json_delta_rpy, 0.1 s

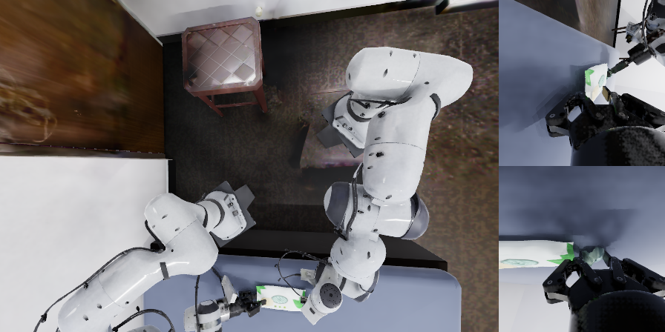R -618 255 12, -51 38 -77, -60 -80 0, 53. L -469 445 34, -51 -68 -53, -32 -42 85, 46. Camera 3 3 945, 7 14 -99, -57 -80 -16

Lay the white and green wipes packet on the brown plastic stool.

{"right": {"grip": 0.15}, "left": {"position": {"x": -0.5, "y": -0.2, "z": 0.0}, "rotation": {"roll": -0.1, "pitch": -0.1, "yaw": 0.0}, "grip": 0.07}}
